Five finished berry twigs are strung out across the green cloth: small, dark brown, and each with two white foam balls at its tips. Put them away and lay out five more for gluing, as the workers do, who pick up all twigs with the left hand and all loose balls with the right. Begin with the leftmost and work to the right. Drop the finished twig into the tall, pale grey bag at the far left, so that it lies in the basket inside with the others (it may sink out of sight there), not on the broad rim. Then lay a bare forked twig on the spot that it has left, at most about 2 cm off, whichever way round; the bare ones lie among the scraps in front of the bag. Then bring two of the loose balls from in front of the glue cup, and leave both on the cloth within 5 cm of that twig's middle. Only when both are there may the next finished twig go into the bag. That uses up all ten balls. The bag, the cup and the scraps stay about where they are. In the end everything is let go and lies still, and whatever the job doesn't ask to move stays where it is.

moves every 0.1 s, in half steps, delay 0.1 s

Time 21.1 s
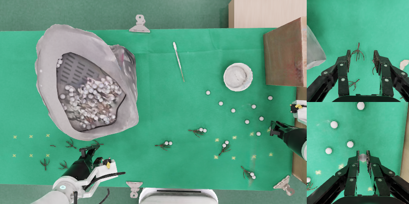C597 R597707212500600509600500495012e616585159 L444704186504599511516510402041e420567137

L499510502
hold
hold
hold
L497520505505500503482
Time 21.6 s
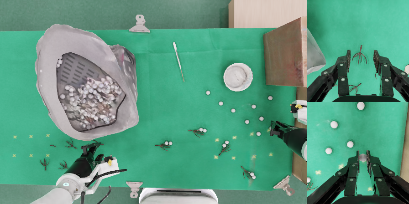C597 R597707212500600509600500495012e616585159 L444707187504599512516511402041e421569138

L496542509508498506482
L498548500508502506483
L502542501507504504492
L500530500
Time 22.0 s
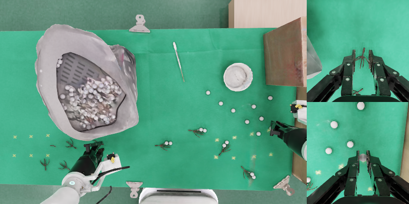C597 R597707212500600509600500495012e616585159 L443714188500599517517517403022e422573138

L502522500
L500514502500500500491
L500510500500500500491
L502506500500500500483
